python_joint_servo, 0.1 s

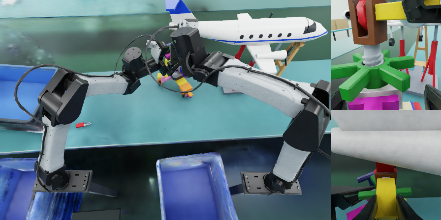R joints 50 111 100 -16 42 20, 437 -58 285, 94 8 -34, 7 -100 -3, 20. L joints -37 130 86 48 24 1, 464 -37 209, 47 -88 7, -88 -48 -4, 78. Camera -85 -3 714, 49 1 -87, 1 -100 -1
right.servo_j([0.866, 1.941, 1.749, -0.281, 0.726, 0.355])
right.gripper.move(0.020)
left.servo_j([-0.647, 2.266, 1.503, 0.837, 0.428, 0.012])
left.gripper.move(0.078)

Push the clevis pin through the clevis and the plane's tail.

right.servo_j([0.866, 1.941, 1.748, -0.280, 0.726, 0.355])
right.gripper.move(0.017)
left.servo_j([-0.647, 2.264, 1.501, 0.838, 0.409, 0.008])
left.gripper.move(0.079)
